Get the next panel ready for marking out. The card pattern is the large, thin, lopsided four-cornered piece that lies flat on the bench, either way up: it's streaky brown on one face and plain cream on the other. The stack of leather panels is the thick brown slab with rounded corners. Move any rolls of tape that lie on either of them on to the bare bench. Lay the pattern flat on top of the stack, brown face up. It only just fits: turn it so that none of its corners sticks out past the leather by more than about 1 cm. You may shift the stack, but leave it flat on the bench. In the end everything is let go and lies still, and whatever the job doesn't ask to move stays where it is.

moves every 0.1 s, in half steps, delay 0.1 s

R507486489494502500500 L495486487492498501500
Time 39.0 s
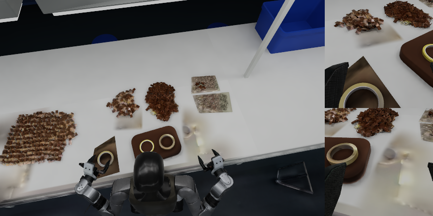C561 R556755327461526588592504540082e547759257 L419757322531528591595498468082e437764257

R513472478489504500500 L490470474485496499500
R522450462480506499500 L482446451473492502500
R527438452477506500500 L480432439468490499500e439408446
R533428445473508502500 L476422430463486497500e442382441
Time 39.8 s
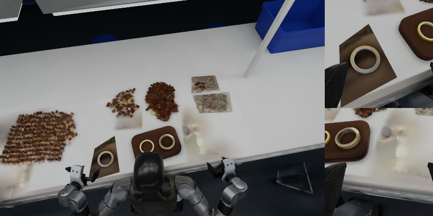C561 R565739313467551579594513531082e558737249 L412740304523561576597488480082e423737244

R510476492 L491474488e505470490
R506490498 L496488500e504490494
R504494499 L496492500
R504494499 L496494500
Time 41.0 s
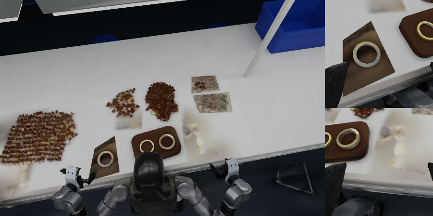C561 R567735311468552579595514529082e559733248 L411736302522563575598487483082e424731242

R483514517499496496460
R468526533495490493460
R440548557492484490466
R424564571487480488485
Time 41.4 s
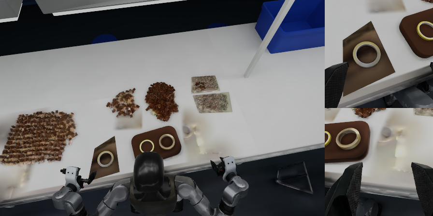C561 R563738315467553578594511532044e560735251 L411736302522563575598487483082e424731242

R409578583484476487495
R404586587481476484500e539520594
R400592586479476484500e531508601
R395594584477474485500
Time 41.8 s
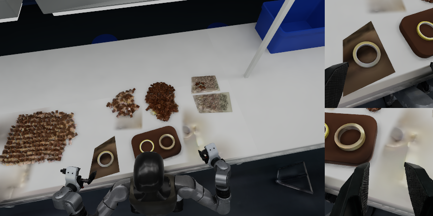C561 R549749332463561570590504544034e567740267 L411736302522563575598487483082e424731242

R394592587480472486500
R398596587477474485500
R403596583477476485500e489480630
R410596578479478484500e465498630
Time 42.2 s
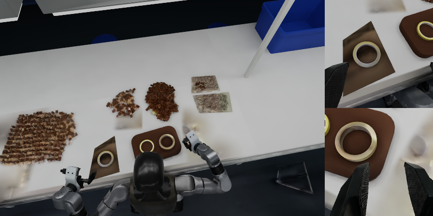C561 R527763351457571556580500561034e568739291 L411736302522563575598487483082e424731242

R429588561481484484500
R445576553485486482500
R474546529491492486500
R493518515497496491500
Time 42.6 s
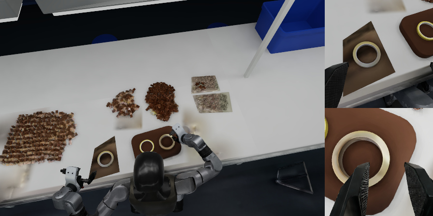C561 R516775360457578545574502567034e562740307 L411736302522563575598487483082e424731242

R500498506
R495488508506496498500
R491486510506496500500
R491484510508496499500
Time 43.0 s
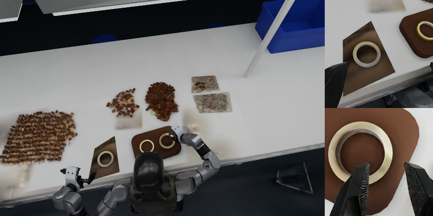C561 R517778360459581543574501567034e561741308 L411736302522563575598487483082e424731242

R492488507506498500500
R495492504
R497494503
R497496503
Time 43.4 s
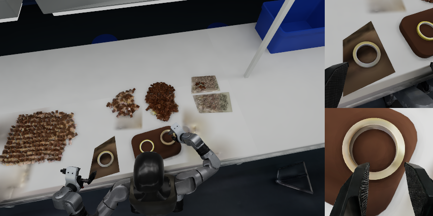C561 R516777361459580544574500568034e561740309 L411736302522563575598487483082e424731242

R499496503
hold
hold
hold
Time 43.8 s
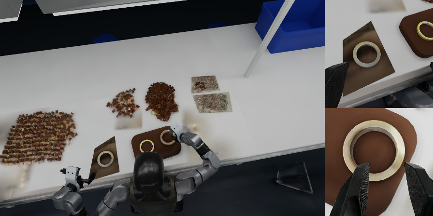C561 R516776361459579545573500568034e560741309 L411736302522563575598487483082e424731242

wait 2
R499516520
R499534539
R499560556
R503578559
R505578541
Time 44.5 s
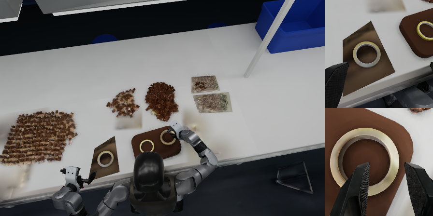C561 R514782368458579545573501568034e558742312 L411736302522563575598487483082e424731242

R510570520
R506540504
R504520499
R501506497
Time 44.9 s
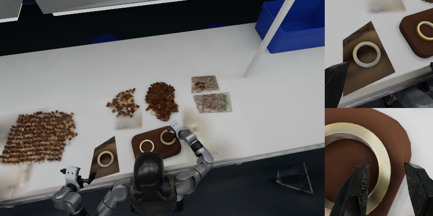C561 R515792372459579546574499567034e554745314 L411736302522563575598487483082e424731242

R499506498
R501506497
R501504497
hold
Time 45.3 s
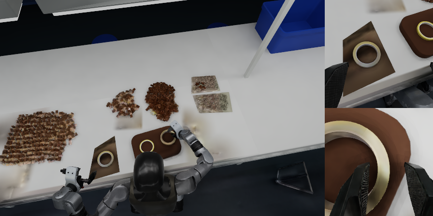C561 R515792372459579545574499567034e554745314 L411736302522563575598487483082e424731242

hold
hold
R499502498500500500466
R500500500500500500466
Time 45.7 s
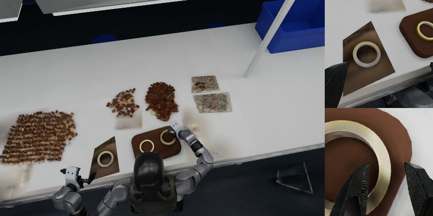C561 R515792372459579545574500568026e554745314 L411736302522563575598487483082e424731242

R500500500500500500481
R502500499500500500487
R500500500500500500487
R501500502500500500487
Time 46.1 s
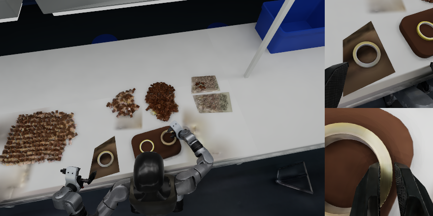C561 R515792372459579545573500568013e554745313 L411736302522563575598487483082e424731242

hold
hold
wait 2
R500482500
R500464500
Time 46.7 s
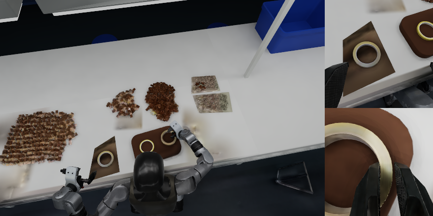C561 R515792372459580545573500568013e554745313 L411736302522563575598487483082e424731242

R511442496
R521428492
R561448475
R590474462
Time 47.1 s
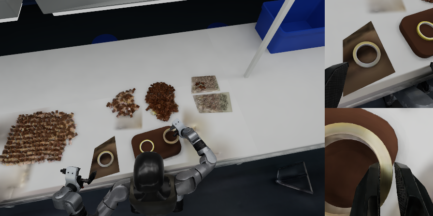C561 R521784371461580545574498567013e558740312 L411736302522563575598487483082e424731242

R612490458502498506490
R610488463505496507490
R615490470507496506490
R621492470508496504490
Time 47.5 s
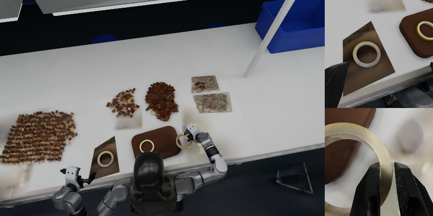C561 R542784362460581543574501567013e567734301 L411736302522563575598487483082e424731242

R593524480507498502490
R567550490507498502490e494542489
R531562497e487554500
R524562495
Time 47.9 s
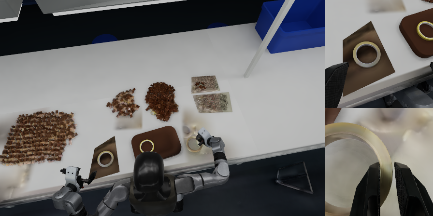C561 R555790358457579544573501568013e568736296 L411736302522563575598487483082e424731242

R515546499
R510542498
R509526497
R507512495
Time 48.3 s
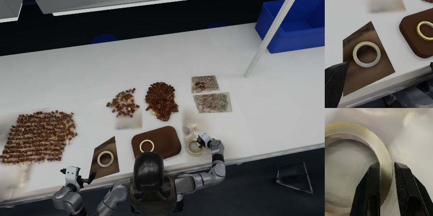C561 R557799358458579545573500568013e566742297 L411736302522563575598487483082e424731242

R505502496
R503502497
R503502497
R503502497
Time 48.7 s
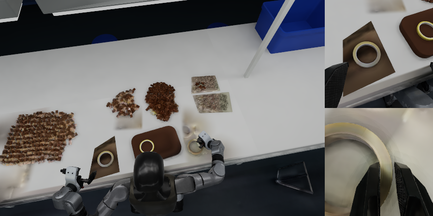C561 R558800358458579545573499568013e565743298 L411736302522563575598487483082e424731242

hold
hold
R501500497500502500521 L515508518503508501460
R499500498500502500521 L530518536503516503460
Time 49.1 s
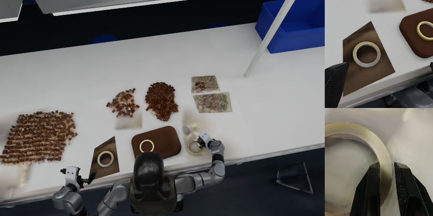C561 R558800358458579545573500568015e566743297 L411736302522563575598487482075e423731243

R500478500500502500516 L557534560503530503466
R503456501 L573544575501536504485e471528543
R500432500 L590556588502544506495e467530555
R494418502 L601562593502548506500
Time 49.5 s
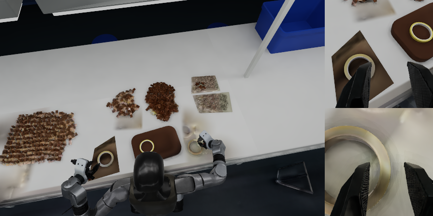C561 R559795358459579545574499568033e567739296 L420741314532561573594492466035e419736250

R493414503 L609566592500550506500
R492420501 L611572585496550508500
R494452500 L617578574495548510500
R494478502 L621580566493546511500
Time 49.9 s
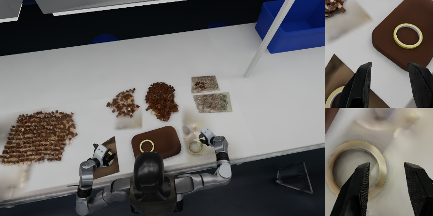C561 R559781358459579545574499568033e570731294 L438752330548562562580497440035e413740265

R496494501 L630582545489542515500e482480601
R499496503 L632588528485538516500e493480614
R499496503 L629590503478528517500
R501496502 L625590487475524520500
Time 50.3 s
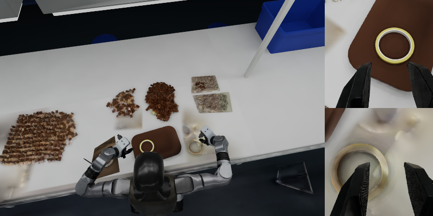C561 R558780358459579545574500568033e570730294 L463765341555569547561504421035e412741286

L602584475474520522500
L577576471477518524500
L536546482487510516500
L514516493496506508500e507492519
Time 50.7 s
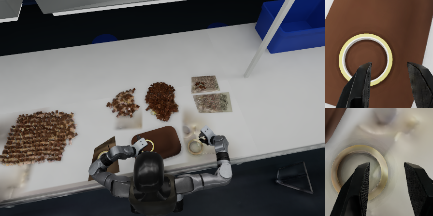C561 R558780358458579545574500568033e570730294 L478777338552579533554499416035e419746302

Le494484507
L508490504
L512488504504504499500
L510488505504504499500
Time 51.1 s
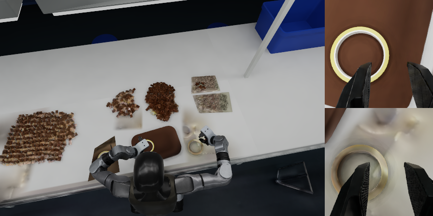C561 R558780358459579545574500568033e570730294 L478779337550581531554499416035e419746303

L505492502
hold
hold
hold
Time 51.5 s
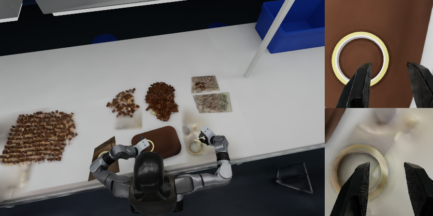C561 R558780358459579545574500568033e570730294 L479778338551580531553500415035e420746304

hold
hold
L508520504
L516540509
L517564517
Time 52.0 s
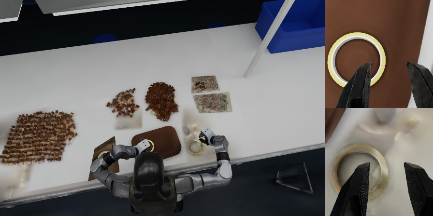C561 R558780358459579545574500567033e570730294 L481781338552580530551499414035e421747304

L515576518
L507568512
L503556509
L500530504
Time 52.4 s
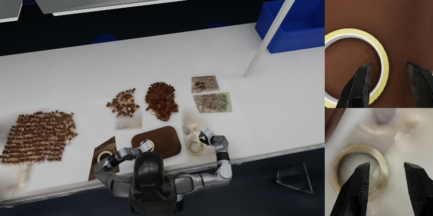C561 R558780358459579545574500567033e570730294 L483793339551581530552498415035e423752303

L501514504
hold
hold
hold
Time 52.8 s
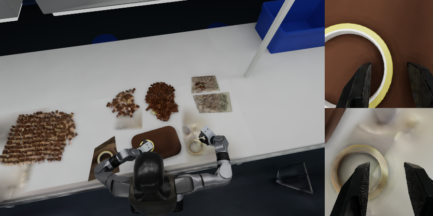C561 R558780358459579545574500567033e570730294 L483794339551581530552499415035e423752302

L503500501502500499465
L502500499502500499465
L500500500502500499480
L500500500500500500492
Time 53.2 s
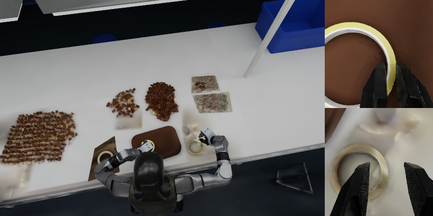C561 R558780358459579545574500567033e570730294 L483794340551580531553500415008e423753302

L500498500500500500492
L500498500500500500492
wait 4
L500480500
L500462500
L490442512499498498492
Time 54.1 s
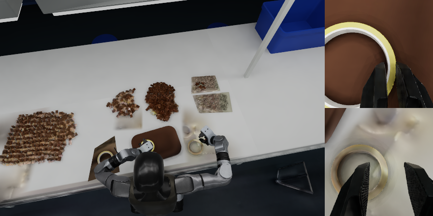C561 R558780358459579545574500567033e570730294 L483793340550580532553501415008e423752302

L477436525499494498492
L448456562500482500492
L424482588497474499492
L405500612497468499492
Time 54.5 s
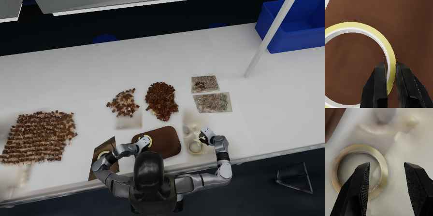C561 R558780358459579545574500567033e570730294 L476784348549581534558499419008e421747306

L402502622502468499492
L400508621502468499492
L395510620501466502492
L414540596501472502492
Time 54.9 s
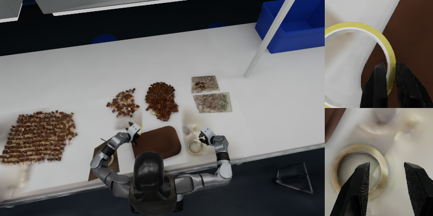C561 R558780358459579545574500567033e570730294 L462784366543580542571499430008e421743308

L434568569501480502492
L456576536501488504492
L473568519502494506492
L486554507
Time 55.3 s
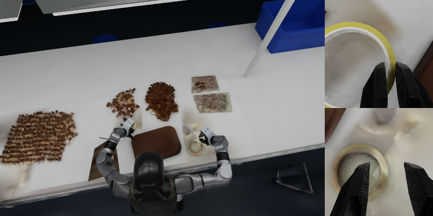C561 R558780358459579545574500567033e570730294 L452796377538580546578498438008e427745313

L489546506
L489526504
L491510503
L492502501
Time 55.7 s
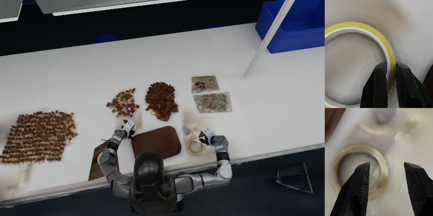C561 R558780358459579545574500567033e570730294 L452801378538580546578499438008e429748313

L494502500
L494502500
L494502500
L494502500
L494502500
L494502500
